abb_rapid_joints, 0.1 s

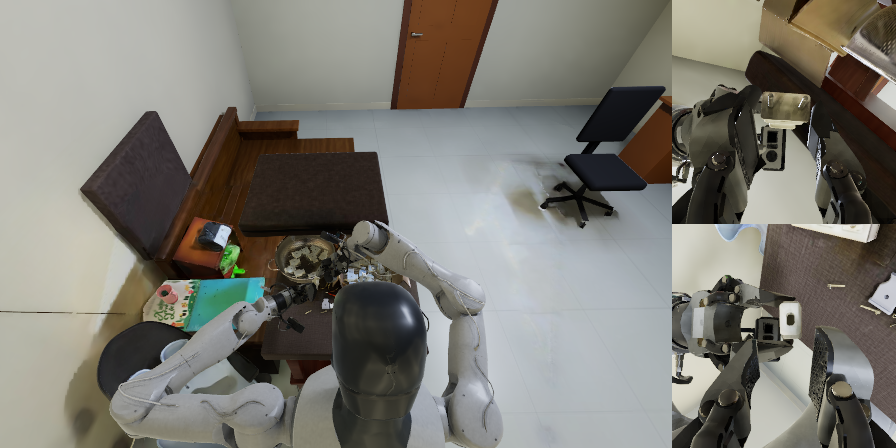R joints 18 -76 3 -68 53 36 64, 443 114 180, -12 68 -73, 18 -70 -69, 34. L joints 21 -3 -15 -125 161 13 9, 416 155 141, 55 -80 -25, 62 59 -52, 29. Camera -107 54 1078, 66 1 -75, -1 -100 -2
T_ROB_R: MoveAbsJ [17.9,-76.2,3.5,-67.9,52.6,36.5,63.6], vmax, fine, tool0;
T_ROB_R: g_MoveTo 33.5;
T_ROB_L: MoveAbsJ [21.0,-3.4,-14.5,-125.0,160.6,13.2,8.8], vmax, fine, tool0;
T_ROB_L: g_MoveTo 28.8;

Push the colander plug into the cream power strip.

T_ROB_R: MoveAbsJ [17.4,-75.0,3.7,-71.1,52.7,36.6,60.2], vmax, fine, tool0;
T_ROB_R: g_MoveTo 27.2;
T_ROB_L: MoveAbsJ [20.9,-3.4,-14.6,-125.0,160.6,13.2,8.8], vmax, fine, tool0;
T_ROB_L: g_MoveTo 4.2;
